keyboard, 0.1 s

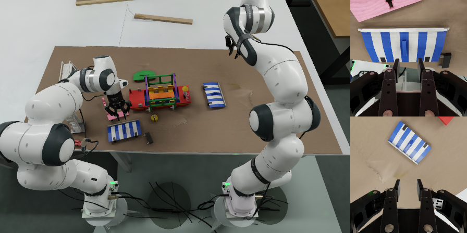R 315 808 779, 0 100 -1, -73 1 68, 33. L -272 1023 518, 12 89 -44, 97 -1 25, 32. Camera 1126, 2 89 46, 100 -2 0

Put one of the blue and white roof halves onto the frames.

R> x1 L> f4 s2 x1
